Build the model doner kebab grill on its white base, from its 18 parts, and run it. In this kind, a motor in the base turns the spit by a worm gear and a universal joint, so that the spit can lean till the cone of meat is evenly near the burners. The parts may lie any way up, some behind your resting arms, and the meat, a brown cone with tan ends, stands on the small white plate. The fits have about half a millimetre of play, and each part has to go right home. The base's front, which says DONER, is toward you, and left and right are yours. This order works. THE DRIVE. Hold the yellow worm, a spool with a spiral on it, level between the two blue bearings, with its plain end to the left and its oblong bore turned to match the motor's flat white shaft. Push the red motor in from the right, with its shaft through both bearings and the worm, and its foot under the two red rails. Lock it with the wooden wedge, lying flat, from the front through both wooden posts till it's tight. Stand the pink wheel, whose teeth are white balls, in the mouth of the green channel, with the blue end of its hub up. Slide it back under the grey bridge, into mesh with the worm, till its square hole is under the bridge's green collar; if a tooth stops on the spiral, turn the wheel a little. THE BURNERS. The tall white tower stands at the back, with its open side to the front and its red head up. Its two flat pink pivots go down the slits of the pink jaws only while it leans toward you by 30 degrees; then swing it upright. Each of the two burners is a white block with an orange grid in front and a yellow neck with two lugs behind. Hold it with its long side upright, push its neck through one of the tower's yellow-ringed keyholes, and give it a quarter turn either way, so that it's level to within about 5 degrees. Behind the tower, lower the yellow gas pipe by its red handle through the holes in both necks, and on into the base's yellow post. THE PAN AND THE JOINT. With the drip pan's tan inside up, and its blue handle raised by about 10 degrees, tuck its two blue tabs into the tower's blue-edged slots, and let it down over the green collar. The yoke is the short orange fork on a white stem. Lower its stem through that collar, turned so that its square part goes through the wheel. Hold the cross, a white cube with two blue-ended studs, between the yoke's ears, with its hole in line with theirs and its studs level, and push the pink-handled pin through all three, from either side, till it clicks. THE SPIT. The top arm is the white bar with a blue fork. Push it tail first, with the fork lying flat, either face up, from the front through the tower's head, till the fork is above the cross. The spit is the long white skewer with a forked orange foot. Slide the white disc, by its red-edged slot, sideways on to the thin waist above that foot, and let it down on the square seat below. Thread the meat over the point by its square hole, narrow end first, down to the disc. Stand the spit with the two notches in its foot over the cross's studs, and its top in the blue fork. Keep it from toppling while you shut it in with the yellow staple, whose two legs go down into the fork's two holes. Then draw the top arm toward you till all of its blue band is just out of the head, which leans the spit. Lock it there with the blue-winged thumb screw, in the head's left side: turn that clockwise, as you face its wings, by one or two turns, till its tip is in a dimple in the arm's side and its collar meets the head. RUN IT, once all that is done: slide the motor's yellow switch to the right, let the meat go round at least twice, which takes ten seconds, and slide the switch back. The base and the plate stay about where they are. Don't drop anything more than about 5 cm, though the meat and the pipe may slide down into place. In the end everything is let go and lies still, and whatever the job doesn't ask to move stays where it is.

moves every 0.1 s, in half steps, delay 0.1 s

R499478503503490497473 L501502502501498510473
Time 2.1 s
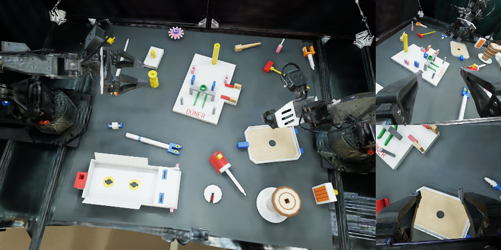C567 R564680335464585538588518543067 L472649350595529512520474405066

R497454505508480493473 L503504503503496522473
R495430504509472495485 L503498501505496528485
R493416504508470497500 L503490497506498530500
R494412502508466497500 L497492491505498534500
R499414498508464497500 L493492485506500536500
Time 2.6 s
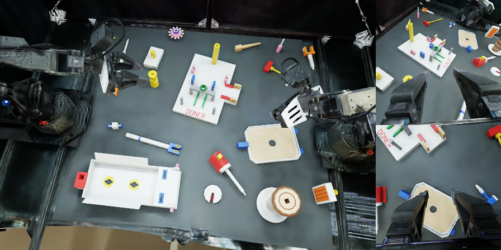C567 R566671335463586536578508562041 L471652351587546517529481406040

R502416493506464498500 L485488480504502537500
R501416489504464501500 L479486475504504537500
R504422486503466503500 L474482473504506537500
R504428486504468505500 L472482472503508535500
R499446492502480506500 L482484479501506523500
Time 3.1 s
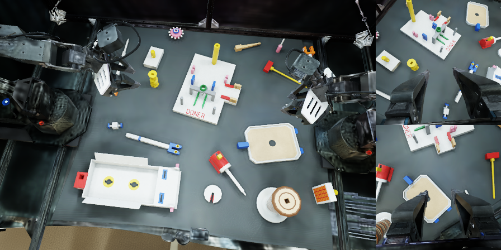C567 R568657332458586528555501583041 L465652347570569518532492406040

R498454494502484506500 L483484480502506518500
R500458494502486506500 L481482481501508516500
R500458494502486506500 L480482479501508516500
R496464495501490508500 L490482484502506512500
R494472500500496506500 L494482487503506508500
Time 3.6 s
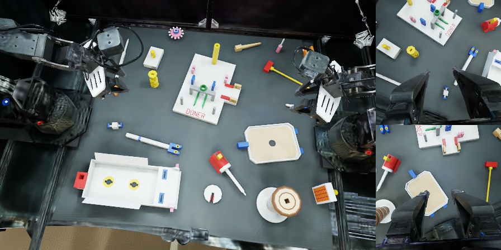C567 R569651330454586523543499590041 L460651343558580516530497405040

R492480503 L496484487500506506500
R491480503500500506500 L496484489500506506500
R491482503500500506500 L496484489502506506500
R490484501 L496484489502506506500
R492486501 L494484489502506506500
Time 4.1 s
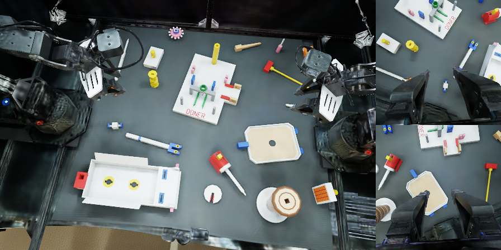C567 R569649330453586522542500591041 L457650342553584515529499404040

R494488500 L497486491501506504500
R498494501 L503488495
L505488496
L507488496
L508486497
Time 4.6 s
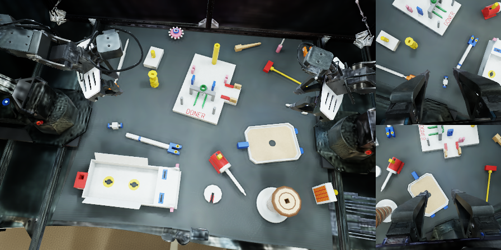C567 R569648330452585522542500591041 L456649341550585514527500404040

L508488497
L506490498
L504494499
hold
hold
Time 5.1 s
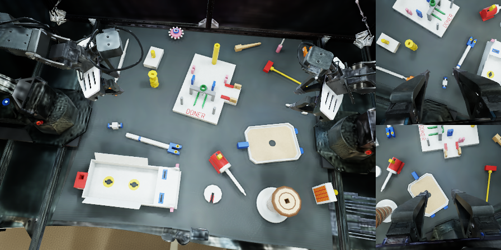C567 R569648330451585522542500591041 L457648340551585513526500403040

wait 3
L499518504500488506500
L501532508500478513500
L497546511504470518500
L496550514507466521500
L493552517509462520500
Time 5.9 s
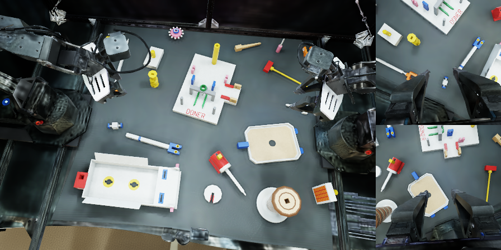C567 R569648330451585522542500591041 L457653342543588521539503408040

L494552521512460517500
L495550523515460514500
L493550523519462513500
L491546524522462509500
L490544527524462509500
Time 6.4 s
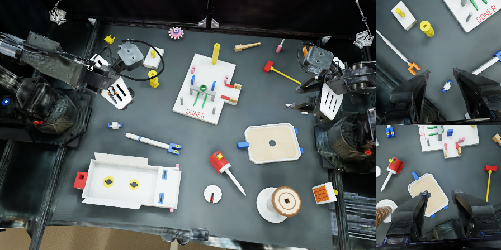C567 R569648330451585522542500591041 L458663345524589539564516424040

L490540527529464505500
L491538528530464501500
L492534528532468496500
L492532528535470492500
L494528527537472490500
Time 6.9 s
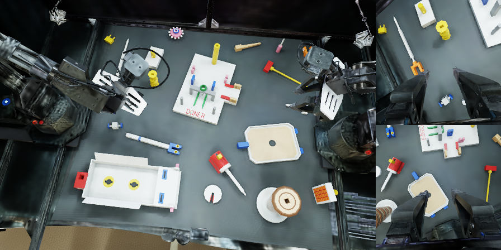C567 R569648330451585522542500591041 L458672350510579561582528450040

L496526525538476487500
L500520525539480483500
L500518525538484481500
L503516520537488477500
L504514520538490475500
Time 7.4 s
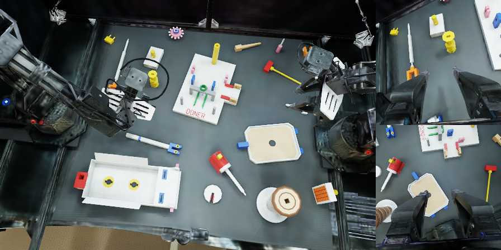C567 R569648330451585522542500591041 L461677353508559580592526472040

L510512516535494471500
L511510515534498470500
L511510513530502471500
L511508509528506470500
L506504517521504480500
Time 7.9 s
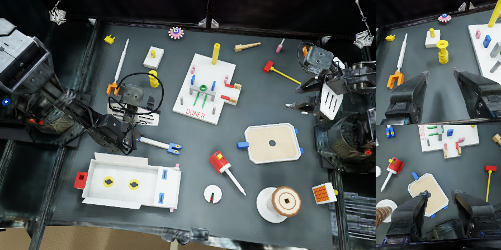C567 R568648330451585522542500591041 L467681354518537591597508478040

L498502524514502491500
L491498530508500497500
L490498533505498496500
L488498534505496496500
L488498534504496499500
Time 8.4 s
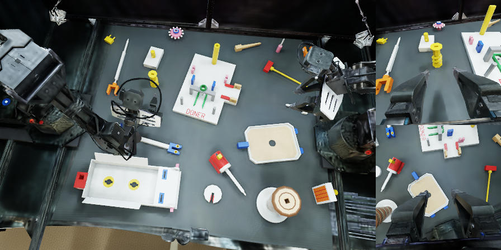C567 R568648330451585522542500591041 L470683355524529593597502475040

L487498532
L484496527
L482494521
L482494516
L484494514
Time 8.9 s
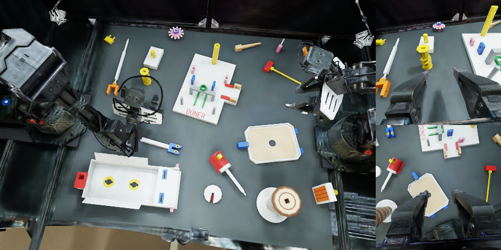C567 R568648330451585522542500591041 L470684358524529593597502475040

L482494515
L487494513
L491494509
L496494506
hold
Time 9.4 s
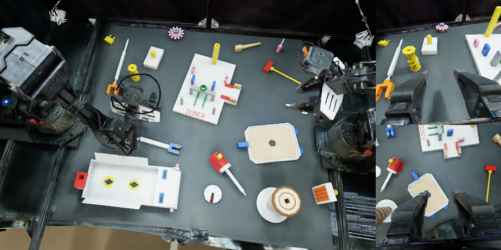C567 R568648330451585522542500591041 L468684359522528593597502476040

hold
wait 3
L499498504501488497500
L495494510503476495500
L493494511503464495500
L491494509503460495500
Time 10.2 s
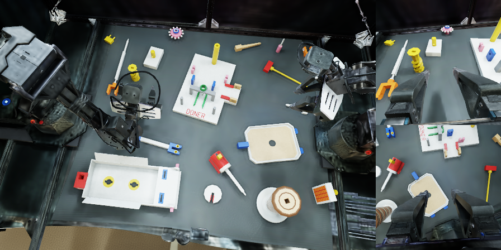C567 R569648330451585522542500591041 L467682361514526595599500485040

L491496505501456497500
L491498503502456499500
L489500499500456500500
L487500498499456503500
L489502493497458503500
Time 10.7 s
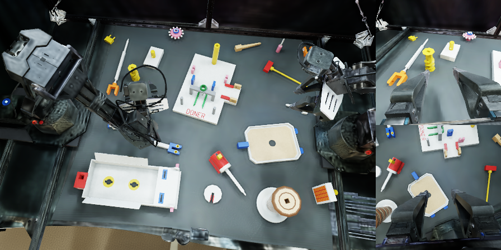C567 R569648330451585522542500591041 L463681363483525595598498518040

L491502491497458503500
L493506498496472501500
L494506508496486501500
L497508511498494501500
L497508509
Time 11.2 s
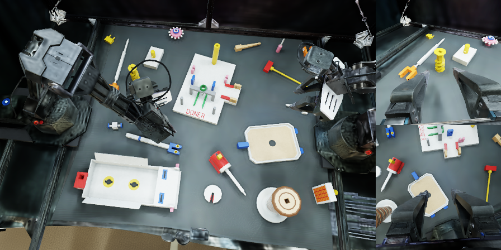C567 R569648330451585522542500591041 L460681364461525589592499540040

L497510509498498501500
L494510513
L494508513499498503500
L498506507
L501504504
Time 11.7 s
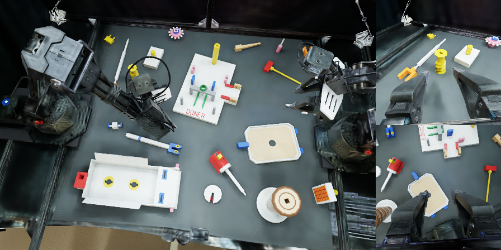C567 R569648330451585522542500591041 L459682366459526588591500542040

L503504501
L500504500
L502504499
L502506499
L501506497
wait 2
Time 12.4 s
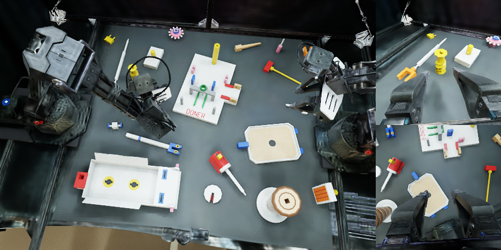C567 R569648330451585522542500591041 L459682367459526588591500542040

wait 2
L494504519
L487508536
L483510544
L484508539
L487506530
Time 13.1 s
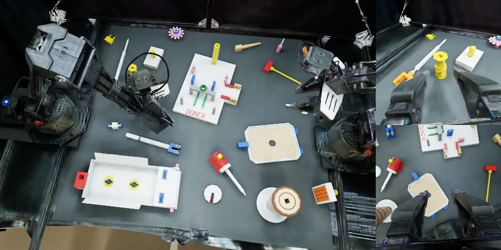C567 R569648330451585522542500591041 L457684372459526588591501542040

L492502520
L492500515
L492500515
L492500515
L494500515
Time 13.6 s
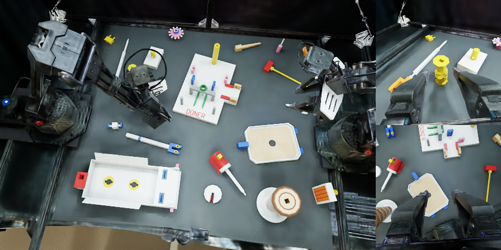C567 R569648330451585522542500591041 L455686376460525588591502541040

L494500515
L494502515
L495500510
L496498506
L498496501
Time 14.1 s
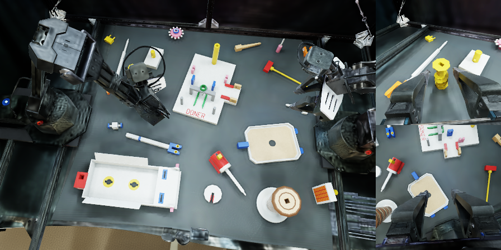C567 R569648330451585522542500591041 L454686379460526588591502541040

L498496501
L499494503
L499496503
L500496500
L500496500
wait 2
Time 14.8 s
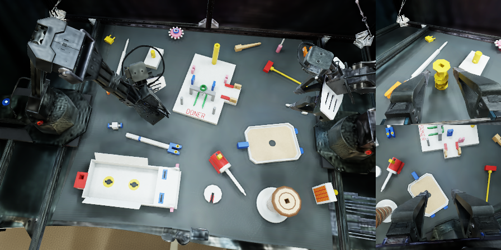C567 R569648330451585522542500591041 L454686379460526588591501542040

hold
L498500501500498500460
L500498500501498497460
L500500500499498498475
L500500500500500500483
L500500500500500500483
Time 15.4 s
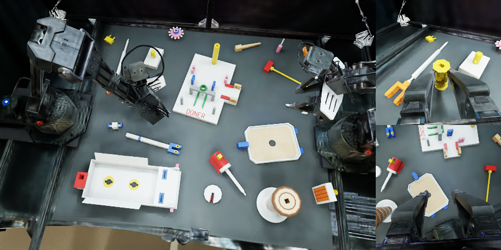C567 R569648330452585522542500591040 L454686379459526587591500542017

L500500500500500500483
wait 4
R479482501492504509500 L508474497499500496490
R460462501484508516500 L520446496495500491490
R444440508480512523500 L534452493491500480490
R439432514479514526500 L548474492488502470490
R453446510484510520500 L544492494489502474490
R454446513486510522500 L546494493489502474490
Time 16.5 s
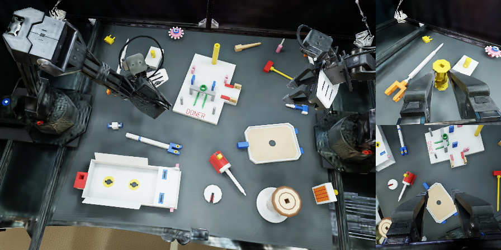C567 R560640332443581516547516587040 L458679378463534586590492542017

R449438517485510524500 L548490492488502470490
R452438520487510523500 L547490490489504472490
R455434528487512525500 L550486492489504472490
R453430529488512527500 L554484490488504470490
R454430532488512527500 L554484490488504470490
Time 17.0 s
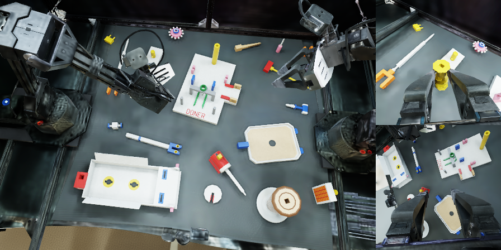C567 R551628336432572513550532580040 L466677376471547583588479542017

R455430534490510527500 L554482490490504470490
R456428538490510527500 L556480490490504470490
R458430539492512526500 L555478488488504470490
R462428544494512527500 L558474489487504468490
R465426546494512527500 L561468488489504466490
